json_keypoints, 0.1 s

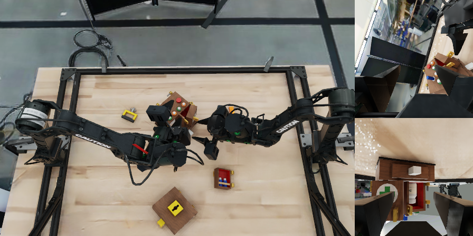R 83 -46 67, 29 85 -44, -95 32 0, 59. L 89 34 203, 91 -36 -21, -32 -29 -90, 77. Camera -309 19 1022, 42 1 -91, -1 -100 -1
{"right": {"points": [48.7, -147.7, 119.3, 120.5, -58.2, 66.6, 45.6, -33.0, 66.6]}, "left": {"points": [-19.5, 77.8, 228.0, 73.9, 19.8, 159.8, 105.0, 48.3, 246.8]}}

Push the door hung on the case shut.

{"right": {"points": [49.6, -138.2, 116.2, 121.3, -48.7, 63.6, 47.5, -23.4, 64.1]}, "left": {"points": [-19.5, 77.8, 228.3, 73.6, 19.6, 159.5, 105.2, 48.4, 247.5]}}
